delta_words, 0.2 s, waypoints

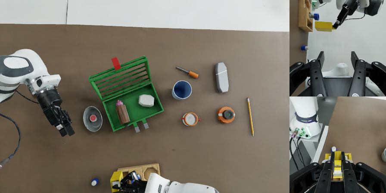R -80 690 -217, -81 58 -8, -14 -6 99, 15. L -256 680 -26, 53 -1 -85, 0 -100 1, 60. Camera 875, 2 99 15, 100 -2 0

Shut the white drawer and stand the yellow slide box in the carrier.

R right 10 down 15 near 8 tipnear 4 cw 2 tipleft 3 close 15 L right 0 tipaway 0 open 1
